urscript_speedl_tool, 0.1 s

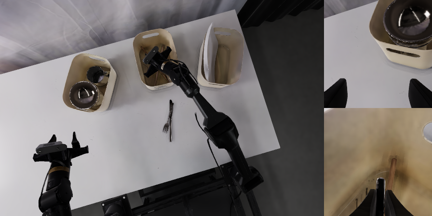R -58 835 298, -57 64 52, 64 -5 76, 8. L -354 667 -59, -28 67 69, 95 27 12, 60. Camera 918, 0 100 7, 100 0 0

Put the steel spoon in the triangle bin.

speedl(in_tool([0.000, 0.000, 0.000, 0.00, 0.00, 0.00]), a=5) # right
rq_move(196) # right
speedl(in_tool([0.000, 0.000, 0.000, 0.00, 0.00, 0.00]), a=5) # left
rq_move(102) # left
